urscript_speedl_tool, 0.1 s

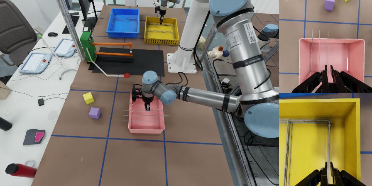R 294 973 1780, -1 100 -2, 7 2 100, 15. L 65 851 481, 0 100 0, -1 0 100, 17. Camera 1007, 2 82 58, 100 -2 0

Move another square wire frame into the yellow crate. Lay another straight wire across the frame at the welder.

speedl(in_tool([0.008, -0.011, -0.102, 0.00, 0.00, 0.00]), a=5) # right
rq_move(215) # right
speedl(in_tool([0.000, 0.000, 0.000, 0.00, 0.00, 0.00]), a=5) # left
rq_move(205) # left
